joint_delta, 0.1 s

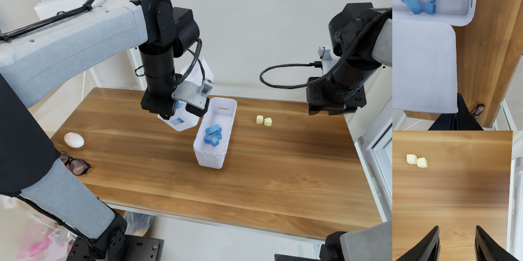R joints 3 82 73 -60 3 3, 321 -225 180, 37 -4 -93, -3 -100 3, 40. L joints -24 87 85 -82 -9 68, 262 138 196, 15 10 -98, -99 5 -15, 1. Camera -111 -11 550, 67 15 -73, 14 -99 -7

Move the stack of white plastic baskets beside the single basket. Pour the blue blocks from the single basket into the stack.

R490482513497476482499 L492507501499513501499
